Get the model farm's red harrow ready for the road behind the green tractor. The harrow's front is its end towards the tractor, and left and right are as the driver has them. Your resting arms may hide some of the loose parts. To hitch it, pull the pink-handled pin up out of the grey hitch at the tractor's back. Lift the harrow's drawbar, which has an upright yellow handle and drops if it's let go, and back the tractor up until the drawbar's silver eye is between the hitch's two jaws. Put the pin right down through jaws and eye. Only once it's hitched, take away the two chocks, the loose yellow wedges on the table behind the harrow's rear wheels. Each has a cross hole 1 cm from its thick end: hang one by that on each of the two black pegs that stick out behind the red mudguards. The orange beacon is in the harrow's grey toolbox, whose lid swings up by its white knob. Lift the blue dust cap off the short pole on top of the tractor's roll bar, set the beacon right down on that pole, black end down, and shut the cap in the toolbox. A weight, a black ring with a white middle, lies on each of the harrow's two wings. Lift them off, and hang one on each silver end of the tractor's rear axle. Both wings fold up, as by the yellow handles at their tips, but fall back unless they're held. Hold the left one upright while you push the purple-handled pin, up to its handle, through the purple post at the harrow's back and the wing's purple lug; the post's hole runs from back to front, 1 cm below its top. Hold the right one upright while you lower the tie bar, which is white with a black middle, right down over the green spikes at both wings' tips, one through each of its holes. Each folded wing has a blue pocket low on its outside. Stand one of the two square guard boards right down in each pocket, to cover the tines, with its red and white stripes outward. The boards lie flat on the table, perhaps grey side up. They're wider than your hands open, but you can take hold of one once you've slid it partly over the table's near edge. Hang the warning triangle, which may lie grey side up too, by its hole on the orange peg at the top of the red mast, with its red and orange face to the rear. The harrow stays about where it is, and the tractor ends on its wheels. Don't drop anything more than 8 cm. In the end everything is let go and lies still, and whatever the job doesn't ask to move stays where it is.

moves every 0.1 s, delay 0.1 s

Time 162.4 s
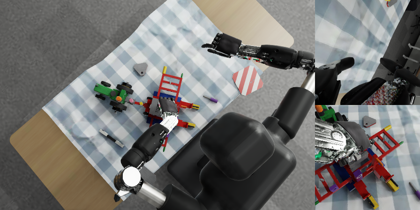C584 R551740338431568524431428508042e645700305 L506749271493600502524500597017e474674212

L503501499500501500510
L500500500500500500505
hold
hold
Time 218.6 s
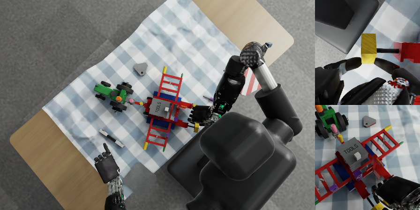C584 R543762256502597475403508521016e573678310 L443740229476571566493431572045e475675152

R499501503
R499500504
R498499503
R498498503e497492495
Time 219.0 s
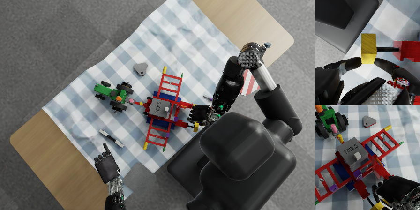C584 R543762256502597475403508521016e571675308 L443740229476571566493431572045e475675152

R498498502e496491495
R498498500
R497498499
R496499498
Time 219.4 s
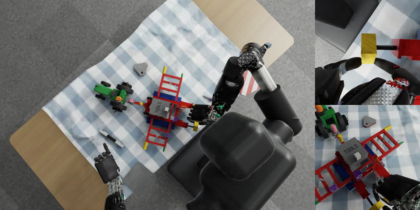C584 R542762257503597475403508521016e570673307 L443740229476571566493431572045e475675152

R496500498
R496501499
R498501500
Re497497497
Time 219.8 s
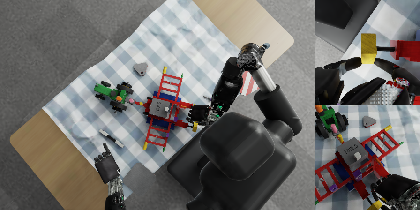C584 R541762256502597475403508521016e569674306 L443740229476571566493431572045e475675152

Re497497497
hold
hold
hold
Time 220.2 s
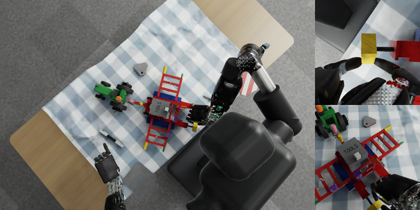C584 R541762257502597475403508521016e569673306 L443740229476571566493431572045e475675152

R498500501
R496500501
R495500501
R496500501
R497500501
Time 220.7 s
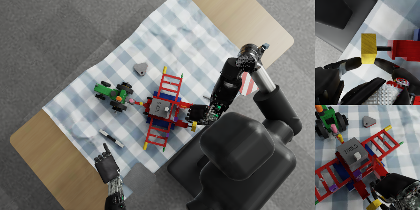C584 R540762257502597475403508522016e568673306 L443740229476571566493431572045e475675152

R496500501
R496500501
R496500501
R496501500
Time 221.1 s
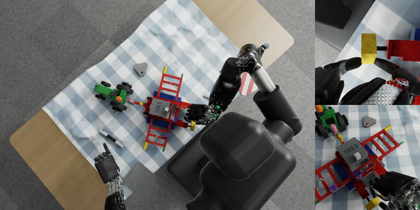C584 R539762257502597475403508521016e568673305 L443740229476571566493431572045e475675152

R497501500
hold
hold
hold
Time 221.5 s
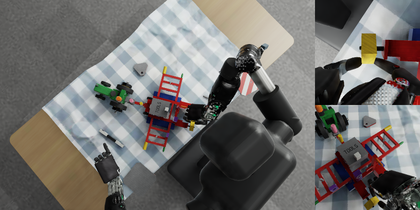C584 R538762257502597475403507521016e568673305 L443740229476571566493431572045e475675152

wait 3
R500500500500501500521
R500500500500501500521
R500500500500500500513
R500500500500500500505
hold
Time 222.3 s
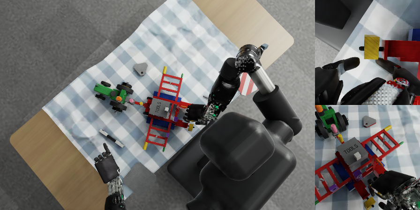C584 R538762257502597475403507522025e568673305 L443740229476571566493431572045e475675152

hold
hold
L504503501499504504500
L508506502498508508500
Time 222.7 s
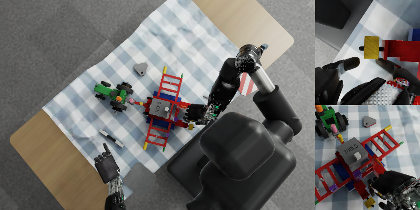C584 R538762257502597475403507522025e568673305 L443740229476571566495431572045e475676152

R502497505 L510507502498510509500
R504494510 L509506502498510509500
R504494511 L507505502498508508500
R507494508500499500500 L506504502498507507500
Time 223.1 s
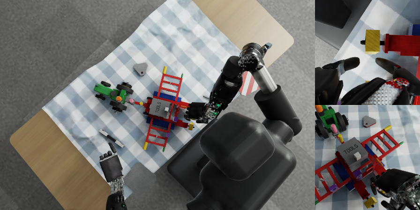C584 R539761260502597475403508522025e570671306 L447743229476570567513434574045e475676153

R510494507501497500500 L506504501498507506500
R512494507501496501500 L506503501499506506500
R512493507501496501500 L506503502499506506500
R508495504e514499506 L505503502499504504500e501506497
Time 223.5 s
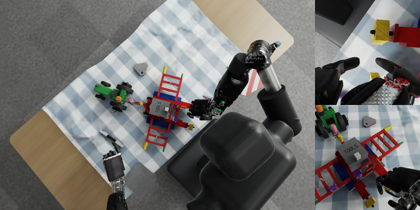C584 R543759262502597476402506518025e574668307 L449744229476570567526438574045e474677154

R508497500501496500505e511503507 L504502502499504503500e501506496
R512497496501494501505 L505505498499505503500
R514497495501493501500 L505504500499505504500
R513497496502493501500 L506504500498505505500
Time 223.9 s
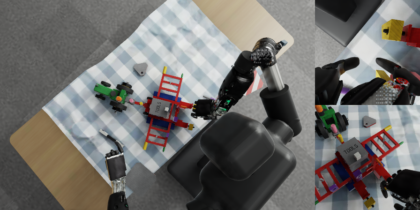C584 R547757262503597478401505511026e578667308 L451745230476569568535440572045e474678153

R513497496502493502500 L506504501498506505500
R508498498501496501500e508502504 L504502501500503502500
R509498498502494501500e508502504 L505502501499505503500
R512498497503491503500 L507504501498508506500
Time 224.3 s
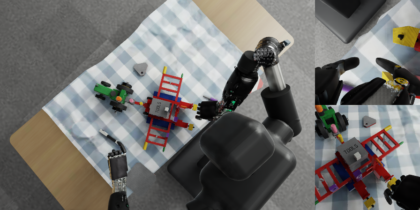C584 R551756261503598481400503502026e580666308 L453746230477569569543444571045e474679153

R515499497504490503500 L509504502498509507500
R510499499502493501500 L506502502499506505500
R509501500504491502505 L508503501499508506500e501505497
R511502501506486504505e500501500 L512504501498512509500e501505497
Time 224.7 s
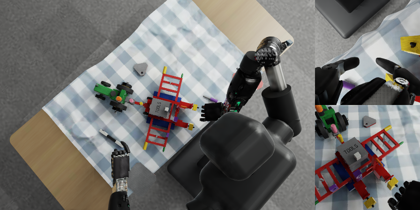C584 R556756260501599485401499489027e581665308 L456747230479568570556451566045e474679154

R509502501504490503505e504503503 L509506499498508505500
R506503503504492503505 L509504500498508504500
R506504505506488505500 L513504500497512507500
R506503503505491503500e524518516 L510502501498510505500
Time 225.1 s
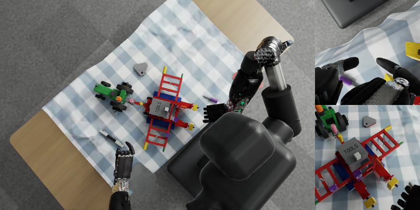C584 R559757261496600493404495472028e582666309 L460749230482569570570459558045e474680153

R504503504504492504500e518514511 L510502500498510505500
R503505506506488506500 L512503500498513507500
R504505505505492503500 L509502500499510505500
R504504505506491503505e510507505 L510502500499510505496
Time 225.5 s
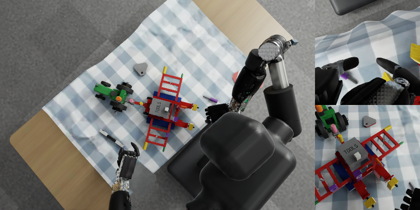C584 R560758263490600500410491457029e587671313 L465750230487570571582467547045e474680154

R505504507508488505505e515510507 L513503500498514506500
R503503505505493504500 L509502501499510504500
R504503505505493504500 L508502500499510504500
R505504506508489505500 L512503499498514506500e500504499
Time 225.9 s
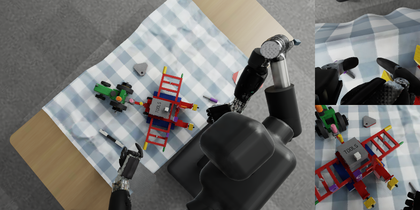C584 R561760265483598507418490444030e591673314 L469751230493570571590474534045e473680155

R505503505505493503500 L509502500499510505500e500504498
R504503504505493503505 L509502499499508503500
R505503504507490505505e515508504 L510502499499511504500
R505503504506491504500e517508504 L510502500499511504500
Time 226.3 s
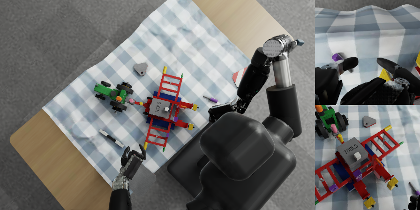C584 R563761267473595515429491430031e594675316 L473752229500572570597483517045e473681155

R504502504505494503500 L509502500499510504500
R504502505506493503500 L508502500500510504500
R504502504506493503500e510504502 L508502500500509504500
R504502503505494503500e513505502 L507501500499508503500
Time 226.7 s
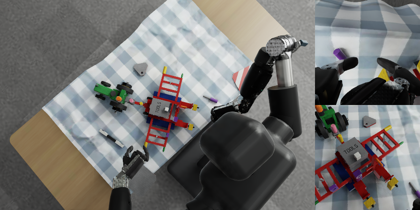C584 R564762268467593518436492424031e598677317 L476753229505572569599488505045e473681155

R503501503504495503505 L507501501499507502500
R503501504504496502505 L506501501500507502500
R503501504504496502500e513505501 L506501500500507502500
R503501502504496502500e518507502 L505501500499506502500
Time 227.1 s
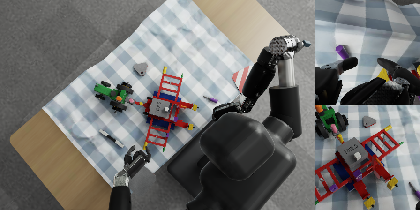C584 R565762269462590521442495418032e601678317 L478753229509573567600492495045e472681156

R502501503503497502500 L505501500499505502500
R502501502503497502500 L505501500500505502500
R502501502502497501500 L504501500500504501500
R502501501502497501500e519507500 L503500501500503501500
